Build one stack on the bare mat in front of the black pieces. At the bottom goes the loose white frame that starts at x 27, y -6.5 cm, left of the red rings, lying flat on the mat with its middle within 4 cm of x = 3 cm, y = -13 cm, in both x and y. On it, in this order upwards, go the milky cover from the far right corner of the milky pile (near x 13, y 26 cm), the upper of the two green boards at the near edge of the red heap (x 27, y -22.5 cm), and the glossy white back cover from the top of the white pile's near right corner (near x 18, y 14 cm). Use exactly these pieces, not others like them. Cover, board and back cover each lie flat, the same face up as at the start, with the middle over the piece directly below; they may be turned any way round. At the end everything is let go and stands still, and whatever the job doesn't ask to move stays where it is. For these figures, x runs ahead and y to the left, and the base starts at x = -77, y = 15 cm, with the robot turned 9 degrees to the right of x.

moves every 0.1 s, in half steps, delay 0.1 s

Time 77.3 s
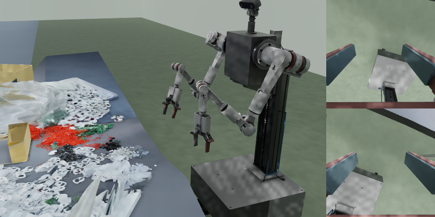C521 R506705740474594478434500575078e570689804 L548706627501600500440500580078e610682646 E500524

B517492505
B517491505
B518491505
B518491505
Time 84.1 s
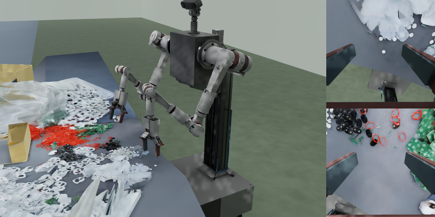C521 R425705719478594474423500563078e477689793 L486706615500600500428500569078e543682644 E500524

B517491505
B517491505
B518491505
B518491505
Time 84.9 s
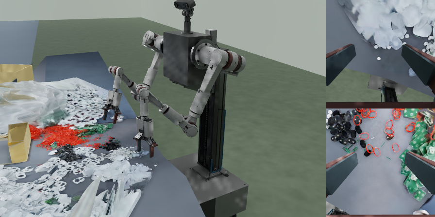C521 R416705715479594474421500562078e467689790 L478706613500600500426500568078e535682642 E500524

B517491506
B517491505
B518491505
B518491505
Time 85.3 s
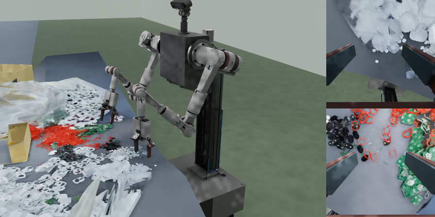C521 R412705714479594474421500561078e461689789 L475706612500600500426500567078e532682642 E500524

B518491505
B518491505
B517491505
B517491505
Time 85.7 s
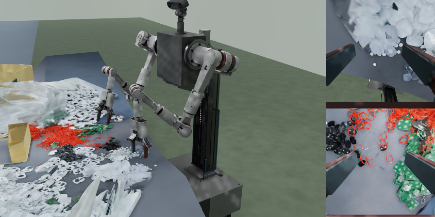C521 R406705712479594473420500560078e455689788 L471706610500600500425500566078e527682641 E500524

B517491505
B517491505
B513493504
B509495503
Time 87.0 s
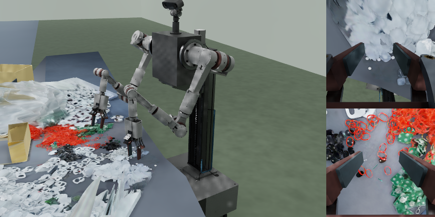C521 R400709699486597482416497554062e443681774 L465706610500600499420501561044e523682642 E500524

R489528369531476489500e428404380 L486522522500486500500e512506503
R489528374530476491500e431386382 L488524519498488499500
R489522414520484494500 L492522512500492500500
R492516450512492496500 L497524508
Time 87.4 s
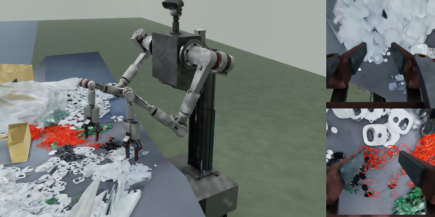C521 R398715673494600500408494538062e432665753 L462711614500600499415500553044e524683644 E500524

R498514477504496498500 L499522502e521506478
R502514497 L502520501e523506472
R500510500 L505514496
R500506500e484498506 L503508499
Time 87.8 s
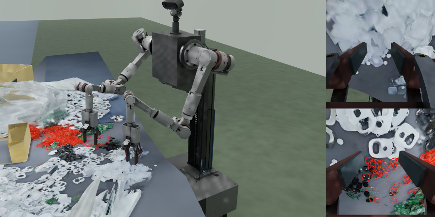C521 R399718670496600502407495536062e430659748 L463715614500600499415501552044e528684642 E500524

Re484498506 L500504500
R497502505 Le504500491
Le504500491
hold
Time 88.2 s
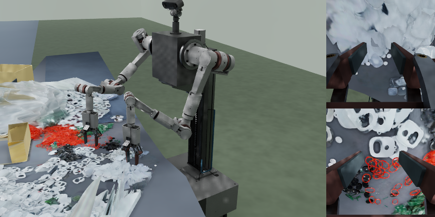C521 R399719670496600502407495536062e429660749 L463716614500600499415501552044e528685641 E500524

hold
hold
R498504499 L500504500500498500500
R497508498 L502508501
R496514499 L501514503
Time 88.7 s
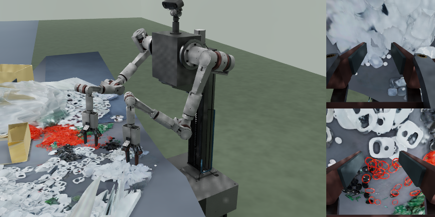C521 R398720670496600502407495536062e429660749 L463717614500600499415500552044e529685641 E500524

R496520499501502498500 L501520503500498500500
R497522501 L502520501e517504485
R500522500 L502520501e519504479
R502518501 L503516499
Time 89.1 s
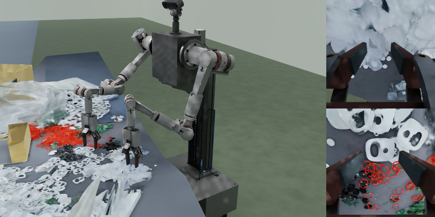C521 R397724670496600502407496537062e429660749 L463721615500600499414500551044e532686640 E500524

R502512501e488500507 L502512501
R500504500500500500485e487498506 L500506500500500500485
R498504503502500501485 L501500498500500500485
R497500501500500500489 L500500500500500500490
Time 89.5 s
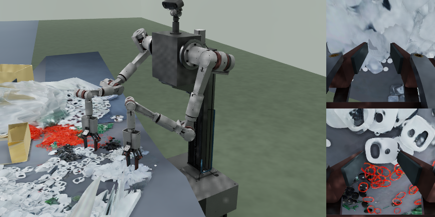C521 R397726670496600502407495538051e428660750 L463722615500600499414500551031e533686639 E500524

hold
hold
hold
R500498500500500500506
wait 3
L500498500500500500514
L500498500500500500514
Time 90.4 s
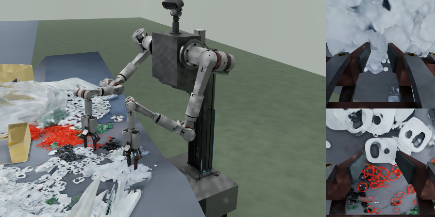C521 R397726670496600502407495537051e428660750 L463723615500600499414500551035e533686639 E500524

L500500500500500500510
hold
hold
hold
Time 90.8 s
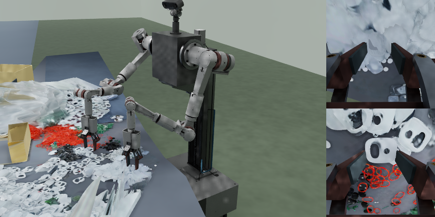C521 R397726670496600502407495537051e428660750 L463723615500600499414500551044e533686639 E500524

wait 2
L503500499502500504500
L503500499504500505500
L503502499502498504500
hold
Le504498491
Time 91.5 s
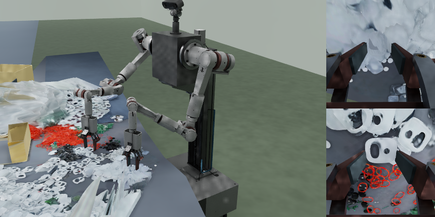C521 R397726670496600502407495537051e428660750 L463723615497600501414497551044e535687640 E500524

Le502498489
hold
hold
hold
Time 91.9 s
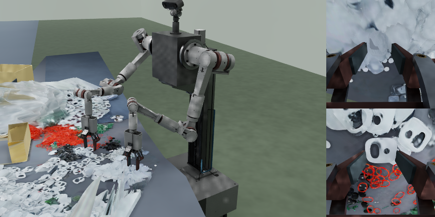C521 R397726670496600502407495537051e428660750 L463723615497600501414497550044e536687639 E500524

L500500500500500500486
L500500500500500500486
L500498500500500500490
hold
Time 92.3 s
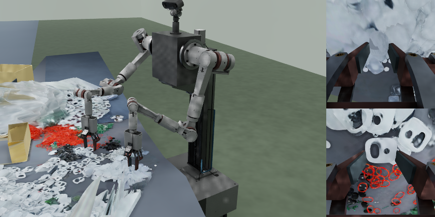C521 R397726670496600502407495537051e428660750 L463723615497600501414497550034e536687639 E500524

hold
hold
L500500500500500500506
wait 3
R500494500
R500486500
R502474501
R502468501500498500500
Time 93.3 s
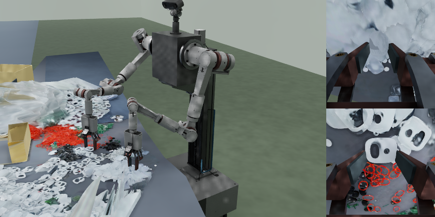C521 R398723671496600503407496537051e428660750 L463723615497600501414497550034e536687639 E500524

R522464517500484500500
R541462536500472500500
R564470556498458499500
R582478575499446497500e499556568
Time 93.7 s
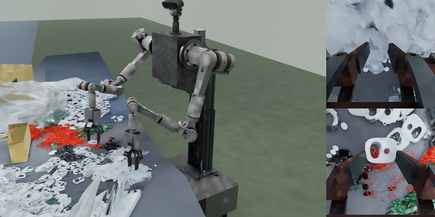C521 R406714677496600501401496517051e428665756 L463723615497600501414497550034e536687639 E500524

R593488584498438499500e498556577
R595500595500434500500
R600504596501436498500
R597502589499438497500
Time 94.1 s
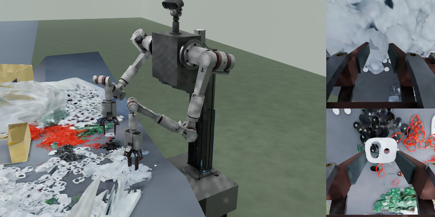C521 R428713697498600500405498468051e429676771 L463723615497600501414497550034e536687639 E500524

R581510577501446498500
R565512561501458498500
R540520538501476498500
R517528518500490500500
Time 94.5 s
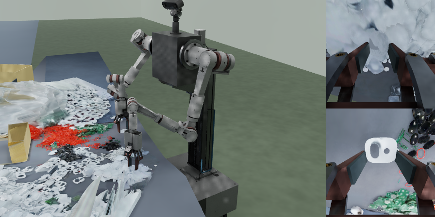C521 R442715710499600500421499439051e431682781 L463723615497600501414497551034e536687639 E500524

R507530507
R502532501
R499530502
R501528503
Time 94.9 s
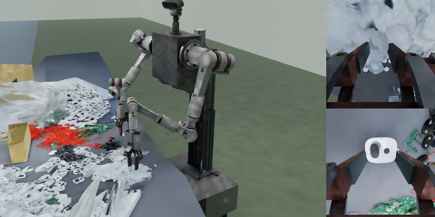C521 R443722711499600499422499438051e432684785 L463723615497600501414497551034e536687639 E500524

R502520501
R501512503
R500506500500500500514
R500502500500500500513
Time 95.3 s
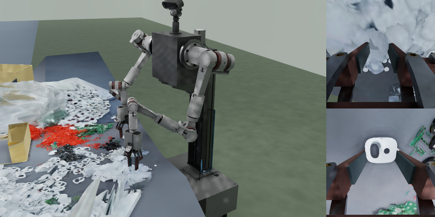C521 R443725711499600500422499438054e433685787 L463723615497600501414497551034e536687639 E500524

R500500500500498500510
hold
hold
hold
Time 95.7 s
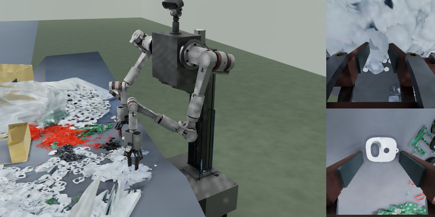C521 R443725711499600500422499437063e433685787 L463723615497600501414497551034e535687639 E500524

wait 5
R500492500 L500492500
R500484500 L500484500
R498472499 L500472500
R496462500 L499460502
R472460496 L494456520500502500500
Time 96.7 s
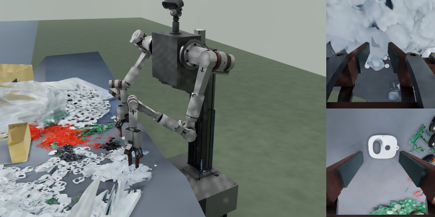C521 R442721712499600501422500437063e431683786 L464718615498600501414498550034e533686639 E500524

R448458492 L490456537500506500500
R414464489500502500478 L486464562500508500500
R389472488500502500478 L483472582500510500500e479494522
R370484487500500500485 L480484604500512500500e483498530
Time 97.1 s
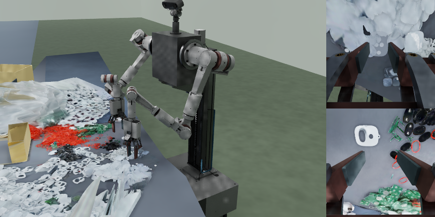C521 R426713710500600500422500437042e422678783 L461710628498600501416498555034e527685643 E500524

R360494488 L478494615498514499500
R357496488 L476498630500516500500
R359496490 L475498638500516500500
R378500490 L477500642501516498500e476490541
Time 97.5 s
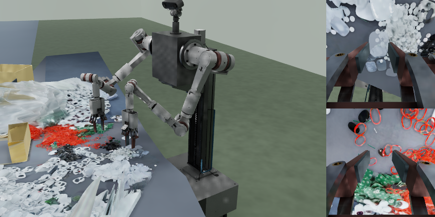C521 R396713706500600500423500436041e409670784 L456709654498600500422499563034e523684653 E500524

R394502491 L476500644501518498500e469486533
R429506495 L475498634498518499500
R458510499 L475496634498516499500
R479514499 L479498625498514499500
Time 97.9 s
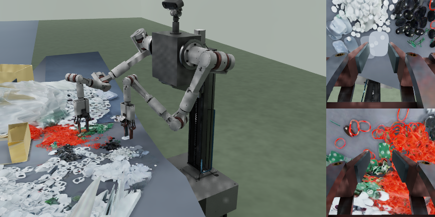C521 R380714705500600500422500437041e403664783 L450709684500600500431500572034e517680662 E500524

R496514499e514508493 L481500614498512499500e460472514
R500514500e517512492 L485502593500510500500e454470482
R501514498 L485504571498510499500
R502510501 L489510546498508499500
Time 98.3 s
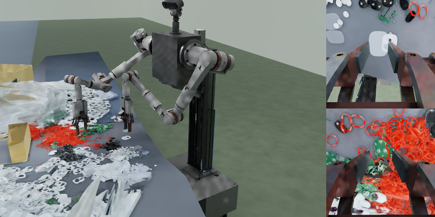C521 R378717705499600500422500437041e404665783 L447711706501600500436501577034e510676666 E500524

R502506501 L492514523
L497520512
L501522503
L503520499
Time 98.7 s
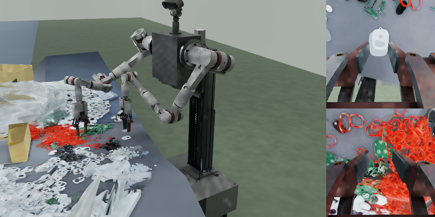C521 R378718705500600500422500437041e405666783 L446715709500600499438501578034e507674665 E500524

L501518498
Re510504492 L500514500
Re511504490 L500510500
L500504500
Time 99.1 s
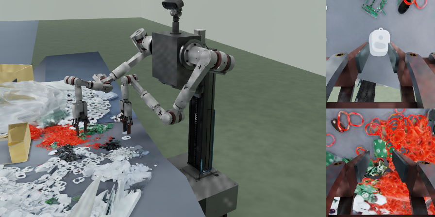C521 R378718705499600500422499437041e405666783 L446717709500600499438501578034e508675664 E500524

hold
hold
hold
hold
hold
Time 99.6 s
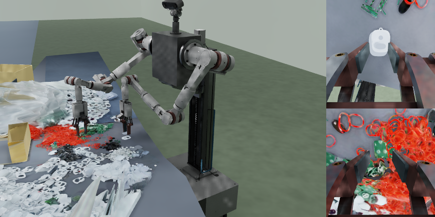C521 R378718705499600500422499437041e406667782 L446717709500600499438501578034e508675664 E500524

hold
R500504500501498498500 L499504502
R498508499 L501508503
R498512499500498500500 L500514504
R499518502500496500500 L500520504499502502500
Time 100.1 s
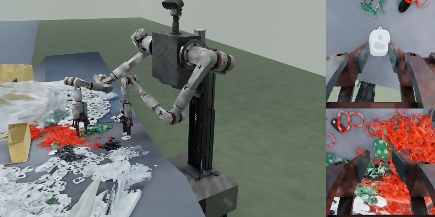C521 R378719705500600500423500436041e406667782 L445719710500600499438501578034e509675664 E500524

R499520502 L501520503
R499520502 L502520501e516510513
R500516500 L501516498e516510515
R500512500 L502512501
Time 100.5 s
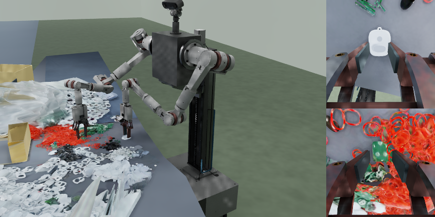C521 R378724705500600500424500435041e407668783 L446724710500600499439501579034e511677665 E500524

R500504500500500500486 L502504501500500500514
R502500501500500500486 L502500501500500500513
R502502501502500501490 L499500502500500500509
hold
